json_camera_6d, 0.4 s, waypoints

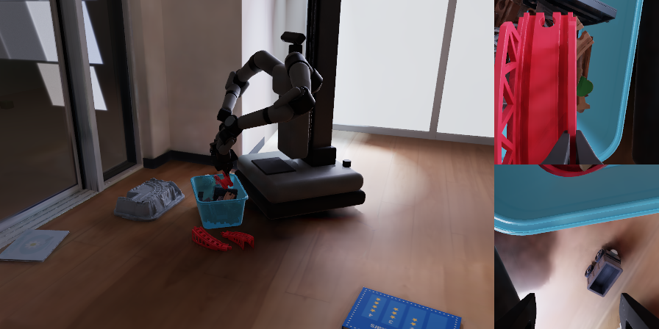R -126 7 2144, 5 97 23, -100 6 -3, 48. L -87 35 1844, 8 70 71, 90 -36 25, 3. Base. Camera 908, 0 -94 -34
{"right": {"position": [-0.126, 0.007, 2.144], "rotation": [0.040, 0.227, -0.973, -0.998, 0.060, -0.027], "gripper": 0.048}, "left": {"position": [-0.087, 0.035, 1.844], "rotation": [-0.430, -0.616, 0.660, 0.899, -0.359, 0.250], "gripper": 0.003}, "base": [0.000, 0.000, 0.000]}

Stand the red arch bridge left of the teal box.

{"right": {"position": [-0.113, 0.037, 2.070], "rotation": [0.358, 0.309, -0.881, -0.929, 0.214, -0.302], "gripper": 0.054}, "left": {"position": [-0.010, 0.058, 1.778], "rotation": [-0.412, -0.713, 0.568, 0.903, -0.238, 0.357], "gripper": 0.000}, "base": [0.000, 0.000, 0.000]}
